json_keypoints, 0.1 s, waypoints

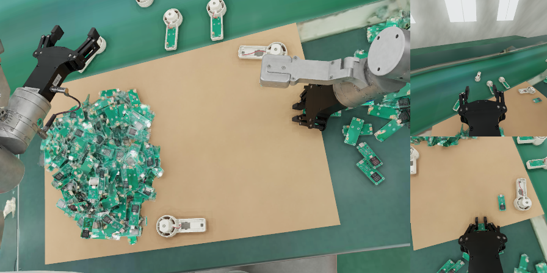R 376 -160 14, 1 56 -83, 100 -1 1, 17. L 458 210 199, 95 -16 -29, -15 -99 3, 71. Camera 147 -198 701, 24 29 -93, 8 -96 -28
{"right": {"points": [374.5, -227.7, 113.2, 357.6, -159.9, 13.9, 394.4, -160.3, 14.2]}, "left": {"points": [344.7, 229.0, 233.8, 451.1, 165.6, 200.5, 465.0, 255.1, 198.0]}}

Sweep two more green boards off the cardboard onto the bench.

{"right": {"points": [373.7, -286.9, 108.9, 357.3, -219.7, 9.0, 394.6, -220.9, 9.1]}}
